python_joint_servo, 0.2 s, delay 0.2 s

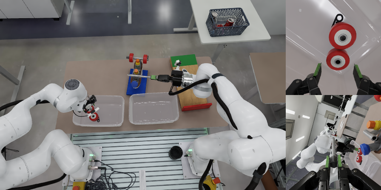R joints 10 -28 4 -156 106 106 -61, 379 -86 309, 16 99 1, 37 -6 -93, 17. L joints -52 -48 43 -166 40 122 104, 305 347 67, 3 3 -100, -60 80 1, 69. Camera -146 5 1179, 43 -3 -90, -5 -100 1
right.servo_j([0.182, -0.483, 0.061, -2.727, 1.853, 1.852, -1.059])
right.gripper.move(0.017)
left.servo_j([-0.904, -0.842, 0.746, -2.895, 0.690, 2.122, 1.814])
left.gripper.move(0.069)

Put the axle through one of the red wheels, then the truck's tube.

right.gripper.move(0.000)
left.servo_j([-0.913, -0.846, 0.785, -2.899, 0.726, 2.127, 1.829])
left.gripper.move(0.070)
